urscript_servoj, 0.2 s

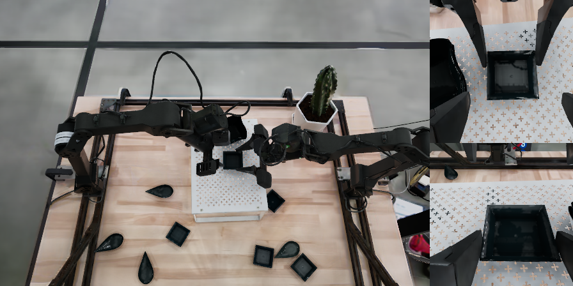R joints -8 78 45 4 -7 -4, 39 -49 199, 1 88 -47, 100 0 1, 60. L joints 7 104 102 -58 3 7, 39 9 248, 0 -53 -85, -100 2 -1, 72. Camera -305 24 1040, 43 0 -90, 1 -100 0
servoj([-0.1474, 1.3546, 0.7846, 0.0691, -0.1250, -0.0697]) # right
rq_move(63) # right
servoj([0.1268, 1.8127, 1.7780, -1.0124, 0.0542, 0.1263]) # left
rq_move(23) # left

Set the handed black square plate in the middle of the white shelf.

servoj([-0.1472, 1.3750, 0.7458, 0.1280, -0.1262, -0.0696]) # right
rq_move(96) # right
servoj([0.1064, 1.7581, 1.7086, -0.9987, 0.0328, 0.1055]) # left
rq_move(24) # left
